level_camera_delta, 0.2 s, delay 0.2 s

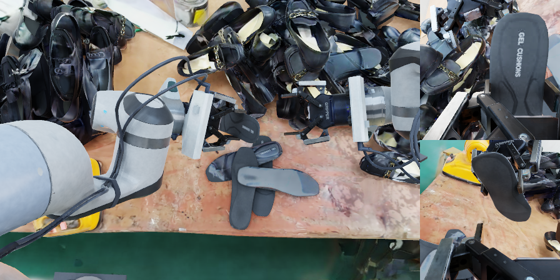R 176 697 372, -95 31 6, -8 -40 91, 88. L 72 710 353, 85 50 15, -20 59 -78, 64. Camera 952, 0 92 40, 100 0 0

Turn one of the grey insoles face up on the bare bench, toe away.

R498543542487506470500 L453530499517514524477
